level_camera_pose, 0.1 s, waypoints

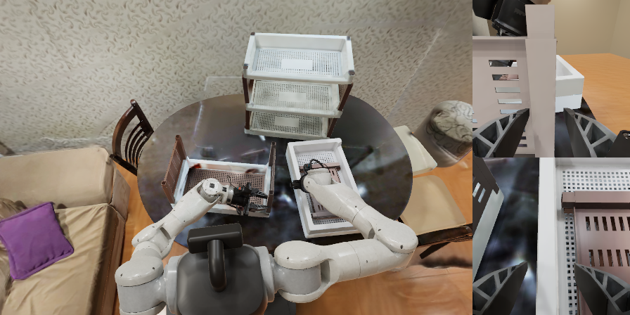R 277 1119 610, -3 88 47, 100 -1 9, 49. L 108 1105 518, 96 24 -12, -12 0 -99, 37. Camera 1256, -2 82 57, 100 2 0
R569780403497588547600499509049 L527776380596524488488500401037

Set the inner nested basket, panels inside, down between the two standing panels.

R568788406496588547600500509050 L521775381596526489489500401038
